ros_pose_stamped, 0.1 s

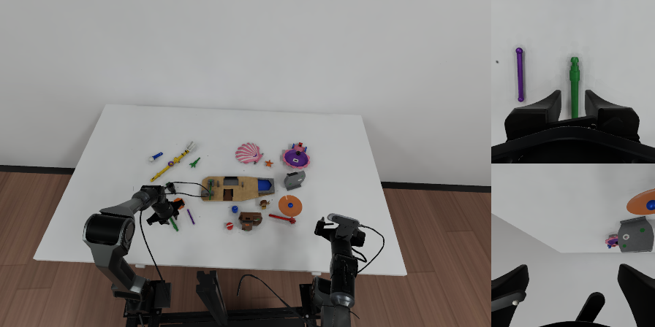R 205 -361 177, 78 -26 -57, 29 96 -5, 100. L 274 250 40, 3 -7 -100, -57 82 -7, 26. Camera -156 -22 1053, 57 -2 -82, 1 -100 3
right_pose: {position: {x: 0.2048, y: -0.3607, z: 0.1770}, orientation: {x: 0.118, y: 0.879, z: -0.088, w: 0.453}}
right_gripper: {position: 0.0998}
left_pose: {position: {x: 0.2738, y: 0.2502, z: 0.0405}, orientation: {x: -0.297, y: 0.954, z: -0.036, w: 0.006}}
left_gripper: {position: 0.0263}

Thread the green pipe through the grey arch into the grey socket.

right_pose: {position: {x: 0.2048, y: -0.3607, z: 0.1770}, orientation: {x: 0.117, y: 0.880, z: -0.088, w: 0.453}}
left_pose: {position: {x: 0.2733, y: 0.2492, z: 0.0366}, orientation: {x: -0.297, y: 0.954, z: -0.036, w: 0.004}}
left_gripper: {position: 0.0258}
